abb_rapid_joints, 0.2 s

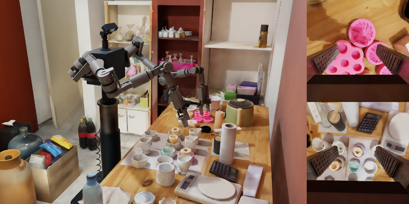R joints -35 42 64 -87 67 90 28, 630 -379 228, 39 6 -92, 15 -99 0, 79. L joints 21 100 -87 -49 -18 98 -10, 624 226 52, 17 -11 -98, -36 -93 5, 81. Camera 932 -1741 851, -32 88 -34, 94 34 0
T_ROB_R: MoveAbsJ [-35.4,41.8,64.3,-86.8,66.9,90.1,27.9], vmax, fine, tool0;
T_ROB_R: g_MoveTo 79.1;
T_ROB_L: MoveAbsJ [21.1,99.7,-87.3,-49.3,-17.8,97.9,-10.2], vmax, fine, tool0;
T_ROB_L: g_MoveTo 80.6;

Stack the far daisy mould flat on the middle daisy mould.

T_ROB_R: MoveAbsJ [-35.3,42.3,63.9,-86.6,66.6,90.3,27.7], vmax, fine, tool0;
T_ROB_R: g_MoveTo 80.6;
T_ROB_L: MoveAbsJ [17.6,100.8,-86.0,-41.2,-17.3,91.7,-8.3], vmax, fine, tool0;
